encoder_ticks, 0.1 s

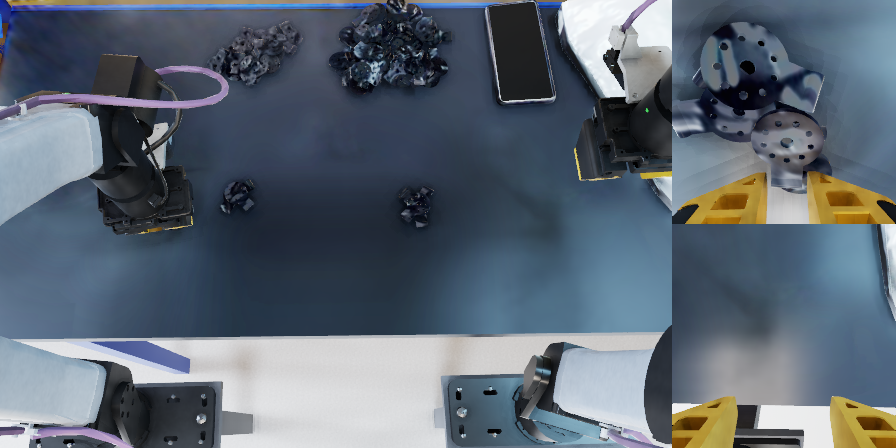R joints -18 84 68 -74 0 -18, 232 -304 144, 0 0 -100, 1 -100 0, 45. L joints -7 92 44 -42 0 -15, 236 201 15, 0 -1 -100, 14 -99 1, 15. Camera -12 -23 701, 33 2 -95, -2 -100 -3
1847,3006,2821,1207,2050,1843,45,1971,3094,2554,1565,2051,1881,15

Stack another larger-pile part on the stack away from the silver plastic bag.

1847,3006,2821,1207,2050,1843,45,1969,3097,2547,1568,2046,1874,8
